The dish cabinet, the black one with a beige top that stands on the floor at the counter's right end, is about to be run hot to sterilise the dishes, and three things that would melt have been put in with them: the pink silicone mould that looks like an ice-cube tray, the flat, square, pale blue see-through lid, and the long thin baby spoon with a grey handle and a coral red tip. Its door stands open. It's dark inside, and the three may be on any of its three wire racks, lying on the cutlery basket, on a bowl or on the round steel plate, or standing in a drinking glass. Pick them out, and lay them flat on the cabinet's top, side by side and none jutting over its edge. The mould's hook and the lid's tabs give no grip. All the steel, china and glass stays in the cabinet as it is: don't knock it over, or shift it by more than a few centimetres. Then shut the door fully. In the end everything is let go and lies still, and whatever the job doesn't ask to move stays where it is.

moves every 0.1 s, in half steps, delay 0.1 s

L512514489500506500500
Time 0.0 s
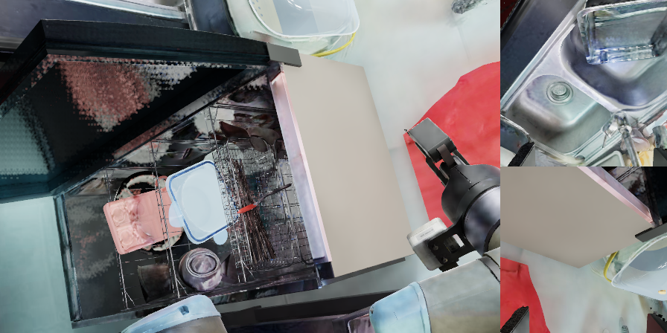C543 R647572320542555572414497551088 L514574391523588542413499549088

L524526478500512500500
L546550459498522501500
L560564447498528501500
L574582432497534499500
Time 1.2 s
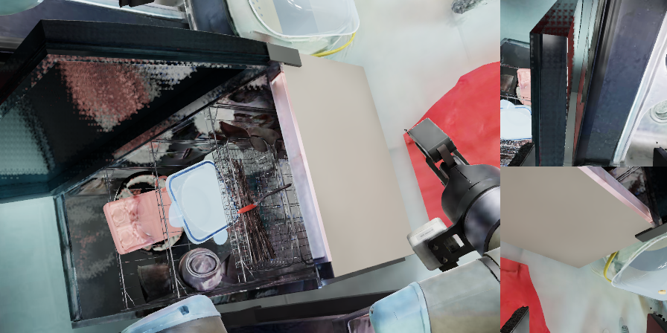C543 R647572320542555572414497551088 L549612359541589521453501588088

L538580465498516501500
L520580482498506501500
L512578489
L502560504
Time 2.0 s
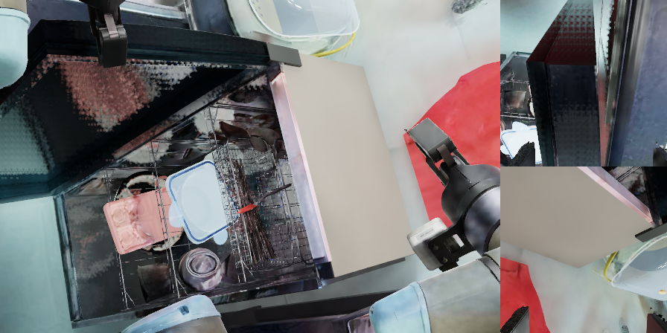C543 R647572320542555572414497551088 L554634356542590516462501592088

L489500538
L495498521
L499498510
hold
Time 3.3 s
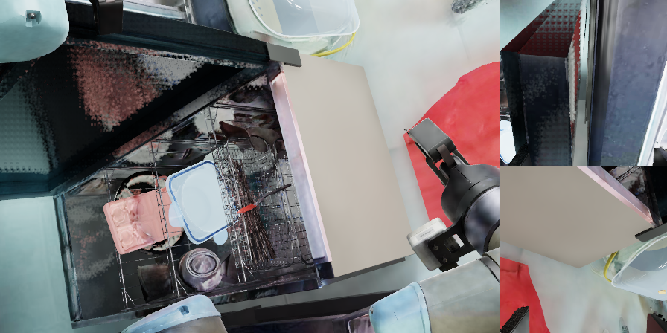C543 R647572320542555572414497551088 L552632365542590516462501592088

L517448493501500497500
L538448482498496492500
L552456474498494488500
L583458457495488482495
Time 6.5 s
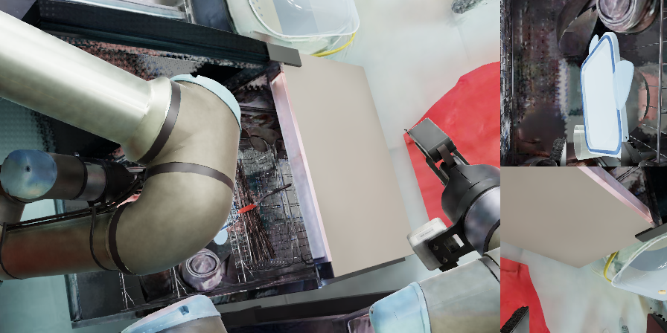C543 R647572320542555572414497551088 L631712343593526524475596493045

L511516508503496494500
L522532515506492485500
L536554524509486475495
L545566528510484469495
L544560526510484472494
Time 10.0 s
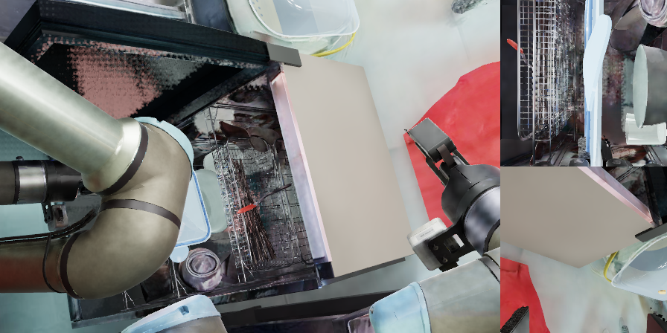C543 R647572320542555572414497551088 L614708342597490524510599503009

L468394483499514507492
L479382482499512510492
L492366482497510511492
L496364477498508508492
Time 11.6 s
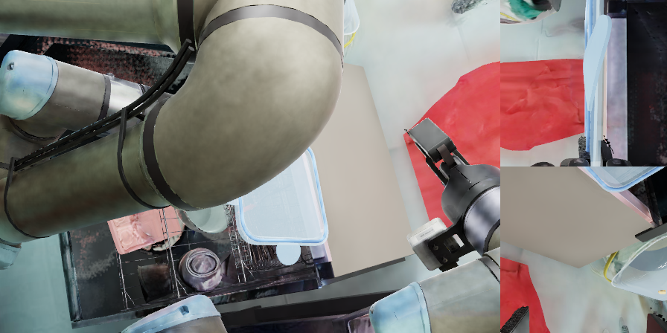C543 R647572320542555572414497551088 L614624331599492507508600501009

L626458522497492515492
L632462524496492518492
L634466524496492523492
L634466524497492524492
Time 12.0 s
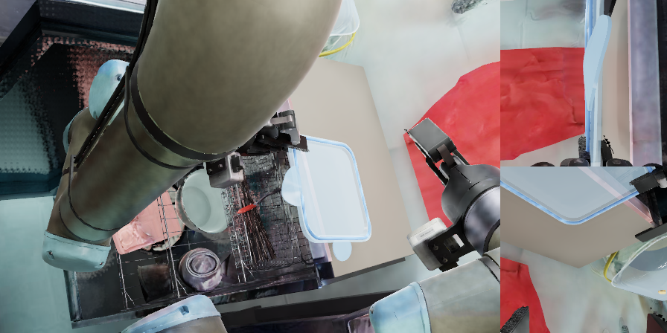C543 R647572320542555572414497551088 L638617335599503512497600499009

L632468524497492527492
L629468523495490528492
L610472522495492528492
L593476520496494525492
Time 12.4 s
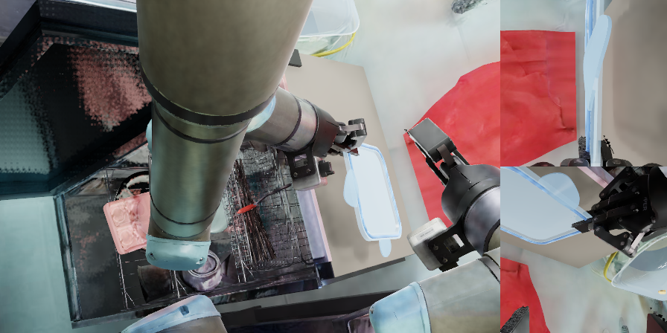C543 R647572320542555572414497551088 L662611339596521517479598496009

L565488515496496518492
L550496509496496514492
L536518508498498505492
L534532509
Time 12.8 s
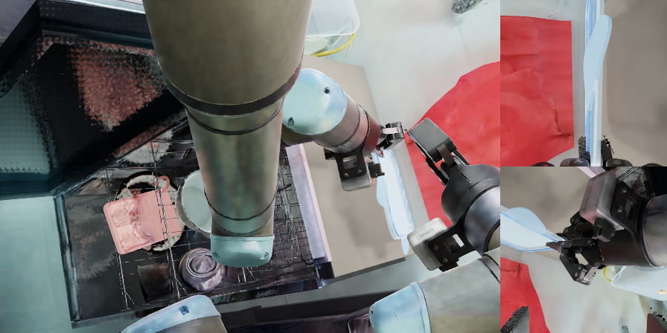C543 R647572320542555572414497551088 L674609341593533519468595493009

L527540508
L523532505
L513520502
L505508502
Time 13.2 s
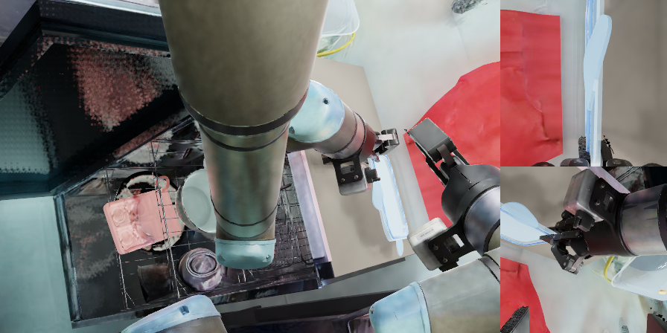C543 R647572320542555572414497551088 L679615342593533519468594493009

hold
hold
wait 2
L500504500498500501525
L500504500498500501525
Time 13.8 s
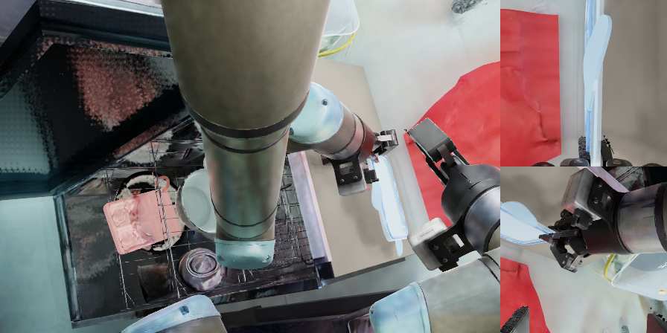C543 R647572320542555572414497551088 L679616342593533519468594493009

L500516500499500510525
L497524499498500517512
L495528498496500523500
L495522498494500519500
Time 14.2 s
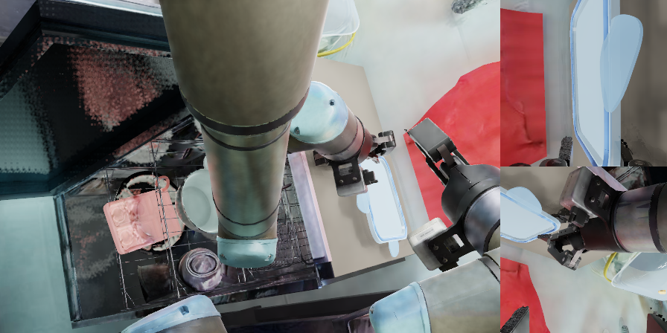C543 R647572320542555572414497551088 L679620342590540519461592492034

L485514497496500514500
L477506495497500506500
L464500492
L462498489
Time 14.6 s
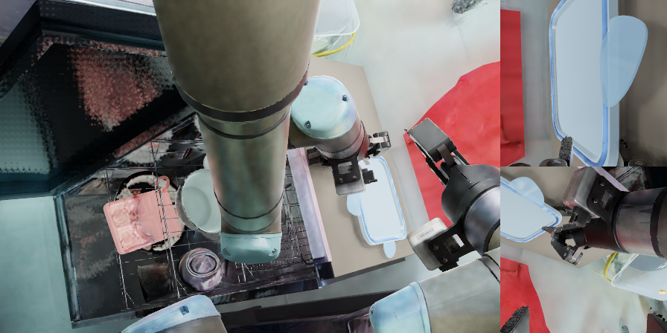C543 R647572320542555572414497551088 L676623342586548518454588490034

L455486488
L450478488
L456476490
L465480490
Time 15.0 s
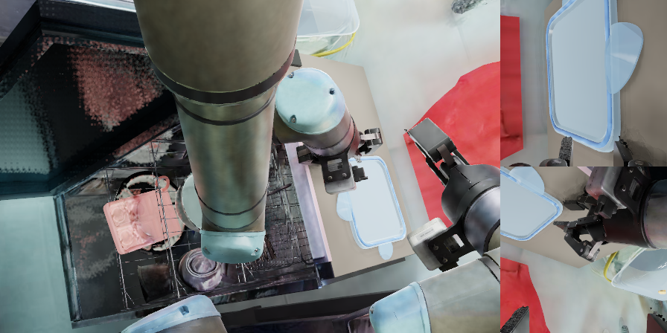C543 R647572320542555572414497551088 L667621340586548517453588490034

L481488494
L492492498
hold
hold
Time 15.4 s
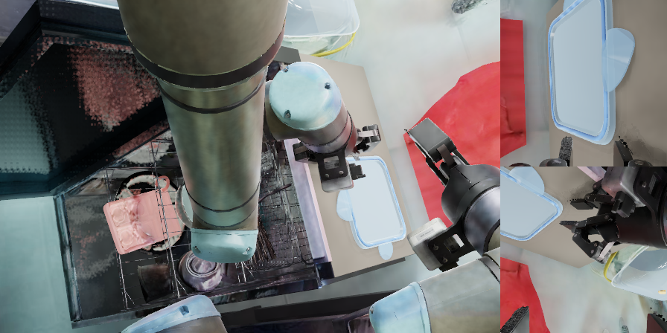C543 R647572320542555572414497551088 L664619339586548517454588490034

L481492494
L461488492501498497500
L434488488502498495500
L422492486501498493500
L419510485500498496505
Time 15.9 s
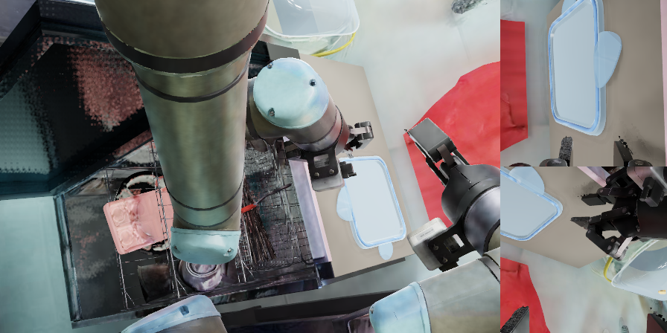C543 R647572320542555572414497551088 L656618338587546518455589490034

L426524486500498496505
L438554491500498500506
L442570493
L455604497499496503500
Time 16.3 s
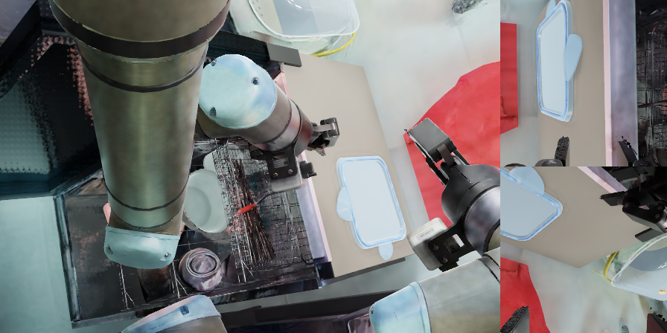C543 R647572320542555572414497551088 L643624336588544519457590490040

L463622500499494503500
L480638504500492504505
L486640508501494506505
L493644508500494504506
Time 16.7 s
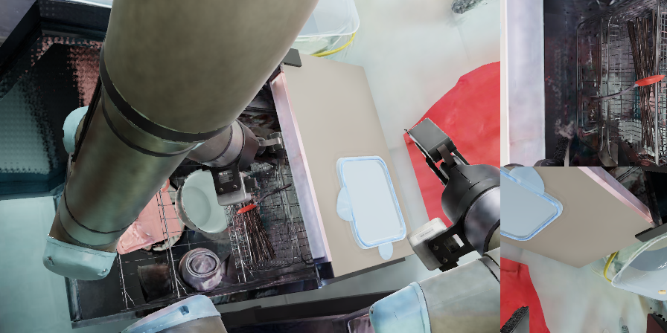C543 R647572320542555572414497551088 L637646336586546523456589488043

L496642509500494504500
L499642510499494503500
L499642510499494503500
L497642511500494500500
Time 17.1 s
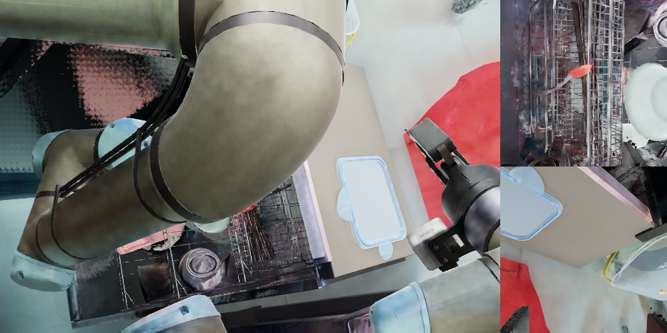C543 R647572320542555572414497551088 L636672338584548526454588486047

L496642514
L496642514502496499506
L494642515501496497506
L492640518502498495507
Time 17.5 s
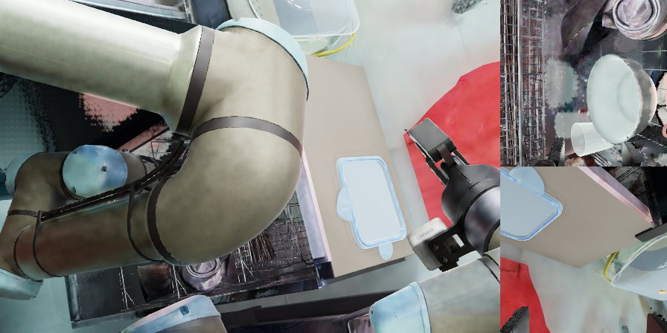C543 R647572320542555572414497551088 L635699340583547528455588485050

L491640521502500492500
L489640522502500487500
L487642518503500485500
L483642511505498484500
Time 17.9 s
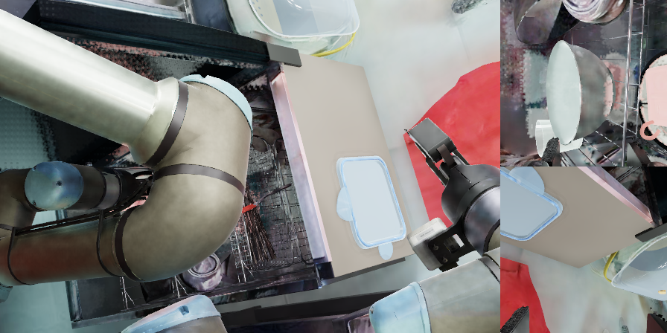C543 R647572320542555572414497551088 L634724344586542530461591486054

L482640501506496485500
L481642494505492488506
L483640493504492491506
L484638500503492494508
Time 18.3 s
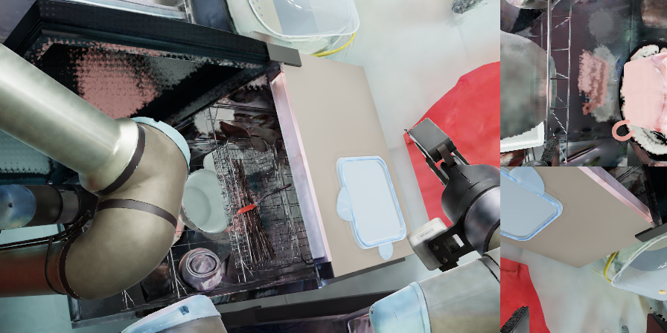C543 R647572320542555572414497551088 L631750344588533533470595488058

L484636504503494494500
L486618508
L487600509
L490568508
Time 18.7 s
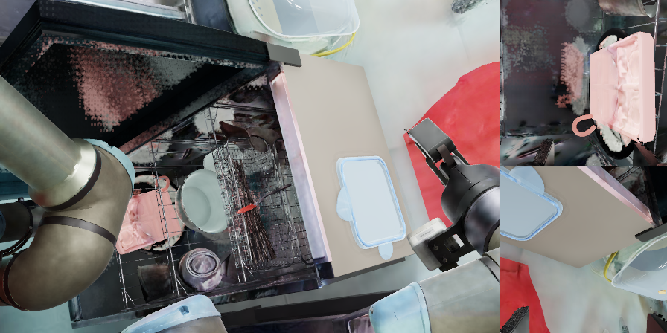C543 R647572320542555572414497551088 L628774345588529537474596489063

L492550507
L496522502
L498510501
hold
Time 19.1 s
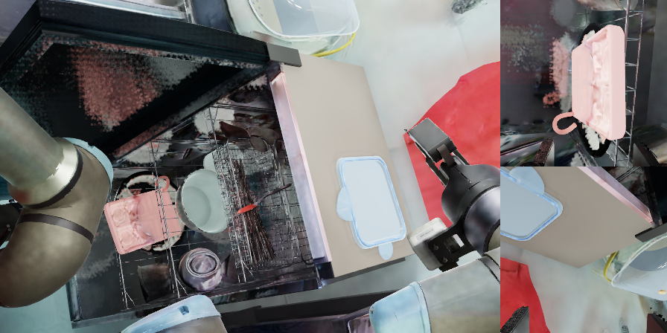C543 R647572320542555572414497551088 L627782346588529537474596489063

hold
L515512503502496495500
L531524506502494492500
L549540510505490488505
L556548510506490490505
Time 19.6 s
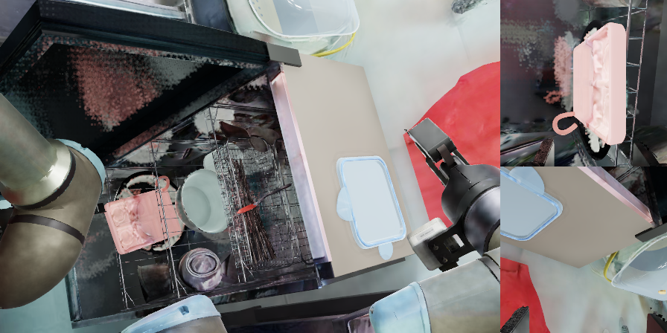C543 R647572320542555572414497551088 L631785347588525540477597489063

L552544512506490490505
L544534510503492494500
L541518516503492496500
L542510523501492497500
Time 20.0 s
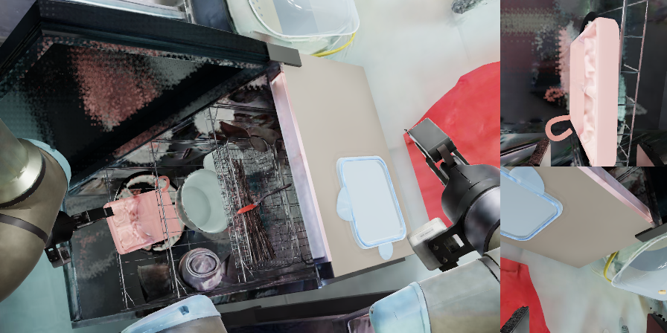C543 R647572320542555572414497551088 L641792349587519545483598491068

L539504524502494499500
L533502523500494500500
L519488514502498499496
L508474507503498496500
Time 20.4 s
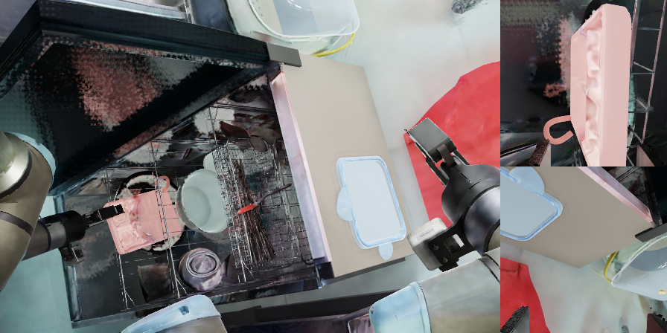C543 R647572320542555572414497551088 L647792353585518549484598491068

L501474502503500496460
L504482500500500496460
L505494502501500497460
L508498502501500497460
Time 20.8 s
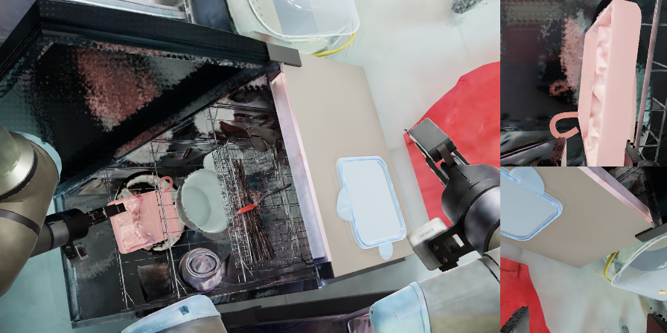C543 R647572320542555572414497551088 L648789353586516549486599492036

L504502503500500500473
L501500502500500500480
L500500500500500500483
L503498501500500500483
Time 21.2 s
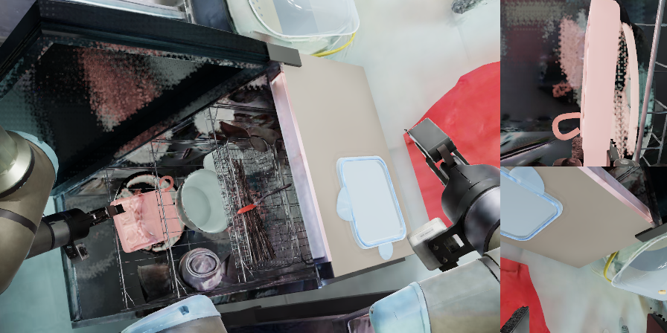C543 R647572320542555572414497551088 L649789354586515549487599492018

L498490501500500500483
L496480500
L491466496
L483462493
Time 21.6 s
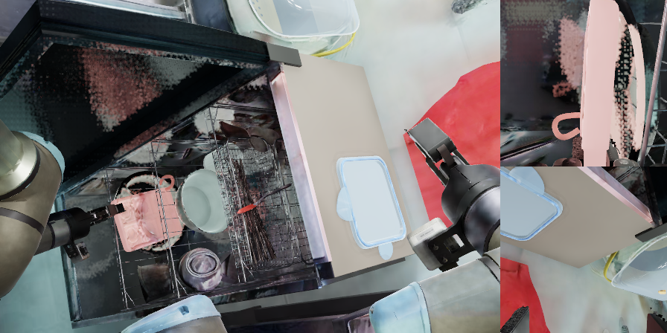C543 R647572320542555572414497551088 L648787354586516549486599492017

L487472493
L498486496
L504496498
hold
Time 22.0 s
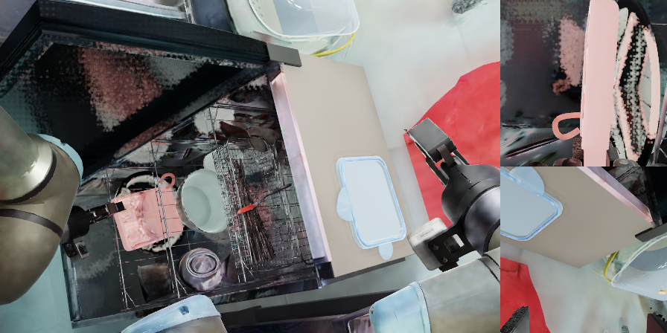C543 R647572320542555572414497551088 L646783353586515549487599492017

hold
L504496498
hold
hold
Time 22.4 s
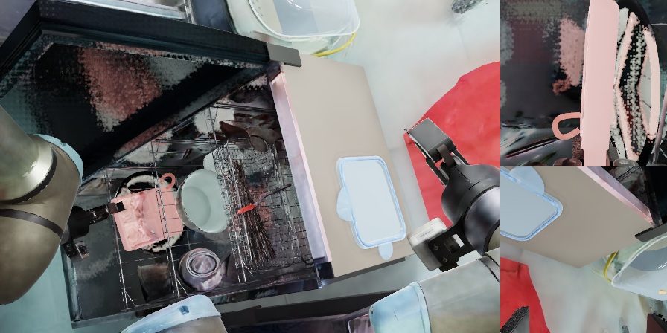C543 R647572320542555572414497551088 L646783353586515549487599492017

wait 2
L480496497501502497490
L460492494502504495490
L424484487504510491490
L402478483506512490490
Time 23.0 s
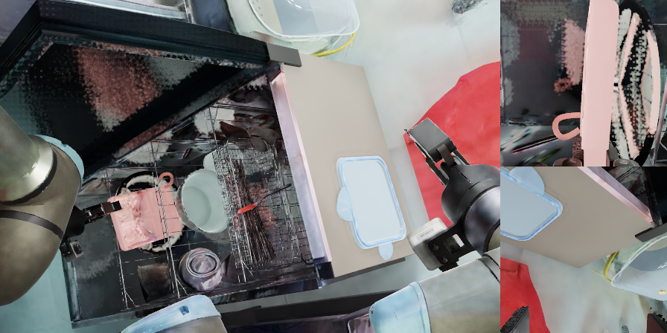C543 R647572320542555572414497551088 L641781352587513548489599493017

L376468481507516487490
L367464482507516487490
L367452482506518485490
L371446482504518486490
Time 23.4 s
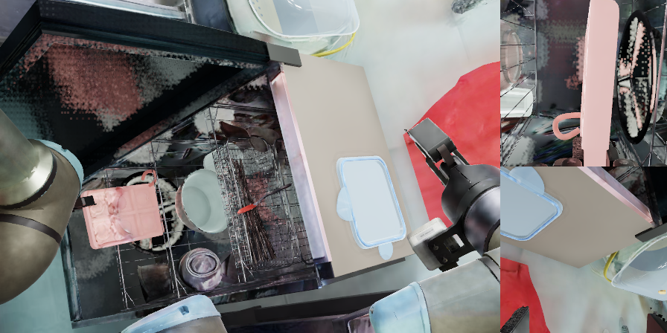C543 R647572320542555572414497551088 L619775349592503540498600498017

L394436485503516485490
L415432487505514484490
L442416491507510483490
L456402490509508484490
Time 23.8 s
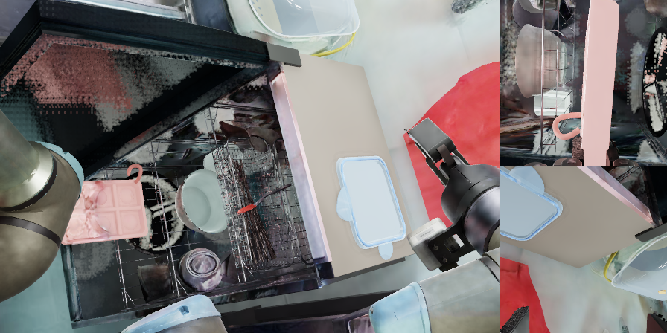C543 R647572320542555572414497551088 L601763346595492530508600500017

L476378490507506484490
L487366489506506485490
L498356488505504488490
L500358488504504491490
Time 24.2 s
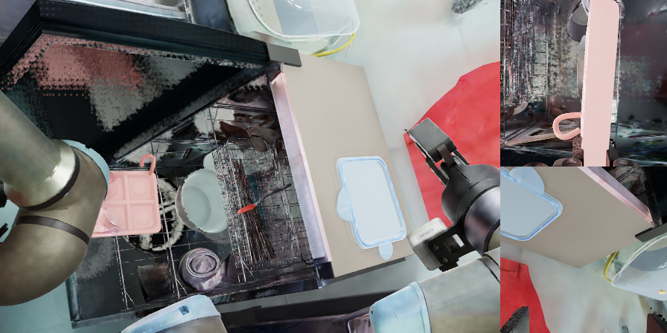C543 R647572320542555572414497551088 L596740344595481526518598504017

L503356489503504494490
L501356490502504492490
L501354493502504492490
L502356495502504492490
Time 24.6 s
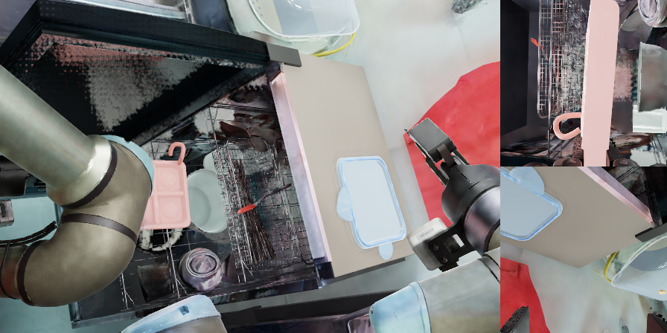C543 R647572320542555572414497551088 L596713342594476523524597505017

L504356498502504492490
L503356501504504491490
L499356503504504491490
L499354503502502492490
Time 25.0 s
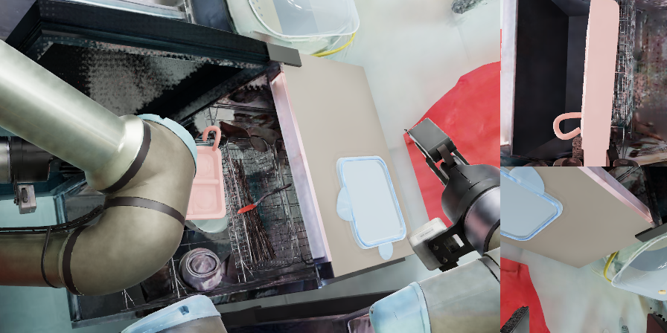C543 R647572320542555572414497551088 L597687342593470520529595506017

L496356500502500495490
L495356498502500495490
L494360497
L497362495501498497490
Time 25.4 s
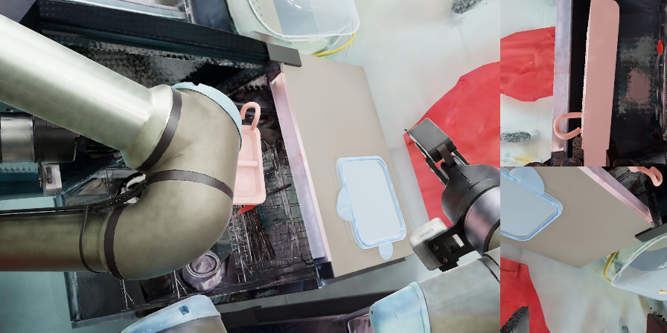C543 R647572320542555572414497551088 L596660342592466519533594507017

L508380502501496502490
L520394507500494504490
L542414518497494511490
L556420524493494517490
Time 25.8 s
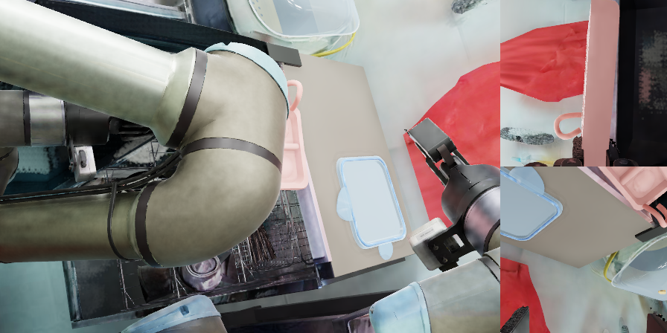C543 R647572320542555572414497551088 L599638342592467521532595508017

L577430533492492523490
L587434539492492527490
L599442544493492529490
L601444547491492530490
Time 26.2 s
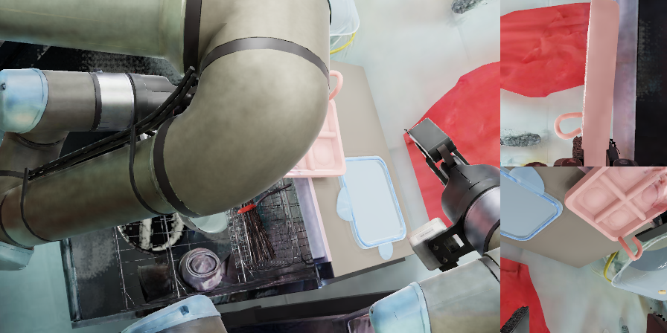C543 R647572320542555572414497551088 L613625348595483527517599505017

L602446549490492528490
L600446550489492529490
L599448551490494531490
L596448550490496531490
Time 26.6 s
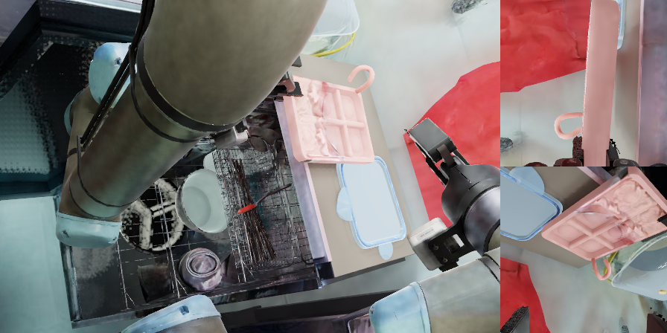C543 R647572320542555572414497551088 L632615357595503532497600499017

L586452553490498531490
L580454554490500531490
L564464549490502528490
L551470543492502523490
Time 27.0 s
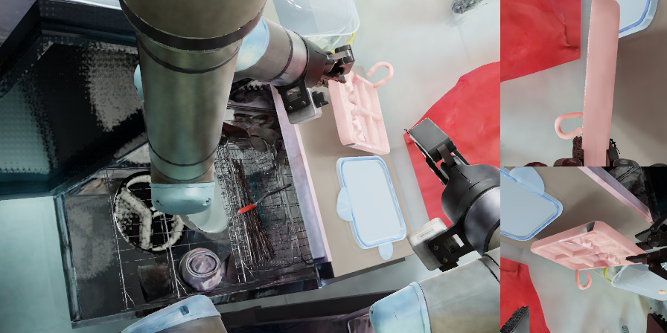C543 R647572320542555572414497551088 L648607367591524532477597492017

L535486531493502516490
L530494525495500512490
L526516518
L528532514
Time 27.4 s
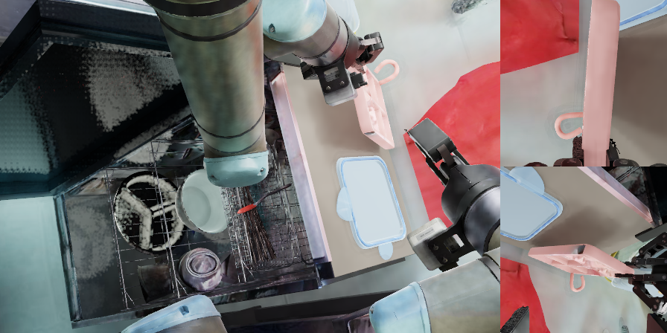C543 R647572320542555572414497551088 L655604372589534530468594488017

L526542511
L523536508
L513522507
L505512504
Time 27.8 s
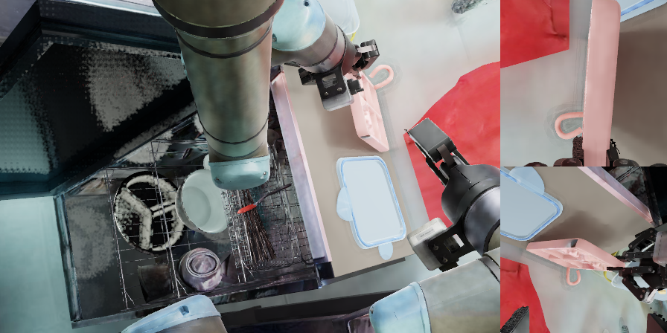C543 R647572320542555572414497551088 L660609374589535531467594488017

L501506502
L500506500
L500504500
L500504500
L500504500
L500504500
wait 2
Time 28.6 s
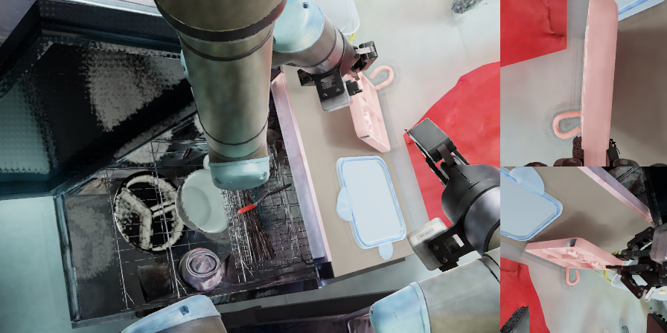C543 R647572320542555572414497551088 L660610374588535531467594488017

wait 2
L498502501500500500526
L498504501500500500526
L496520500497500506526
L494534501495500512515
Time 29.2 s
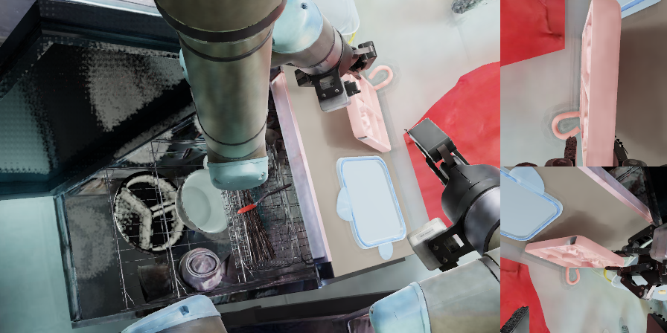C543 R647572320542555572414497551088 L660611374588536530466593488034

L489548501493498520500
L489548501493498520500
L480534497494498515500
L474520494498498508500
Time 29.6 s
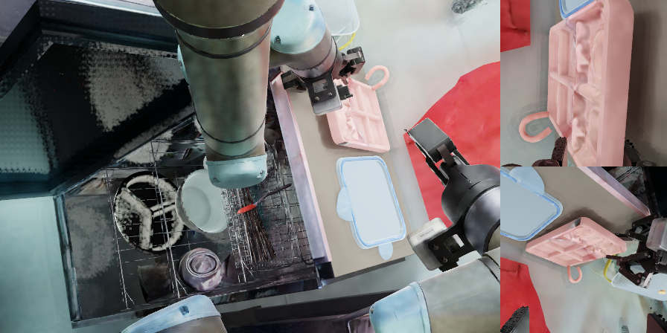C543 R647572320542555572414497551088 L658620374583547529456588484043

L464504488
L463498486
L456486483
L451478481
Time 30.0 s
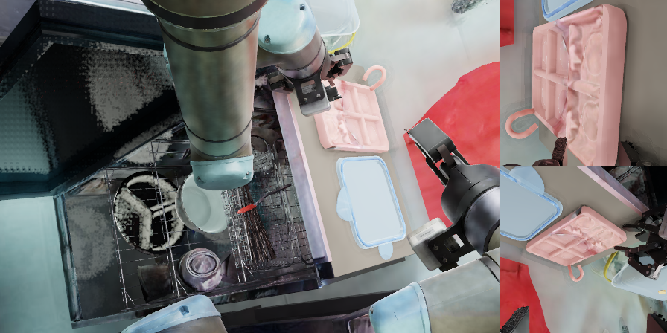C543 R647572320542555572414497551088 L652622372582550530453587483043

L456474483
L465478487
L483486493
L494492497
